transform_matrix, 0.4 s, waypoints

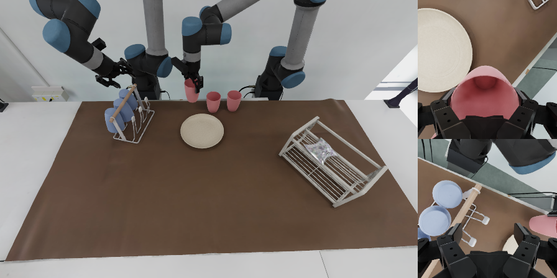R 312 -369 271, -38 31 -87, -27 86 42, 74. L 246 -88 181, 4 -4 -100, -79 -62 0, 74. Camera 985 -38 801, -57 3 -82, 3 100 2
right matrix: -0.886 -0.268 -0.378 0.312 -0.394 0.865 0.311 -0.369 0.243 0.424 -0.872 0.271; gripper: 0.074
left matrix: 0.614 -0.788 0.036 0.246 -0.787 -0.616 -0.043 -0.088 0.056 -0.002 -0.998 0.181; gripper: 0.074

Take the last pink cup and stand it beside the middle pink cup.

right matrix: -0.702 -0.707 0.092 0.251 -0.651 0.688 0.319 -0.450 -0.289 0.164 -0.943 0.245
left matrix: 0.616 -0.788 0.002 0.239 -0.788 -0.616 0.001 -0.089 0.001 -0.002 -1.000 0.116; gripper: 0.035
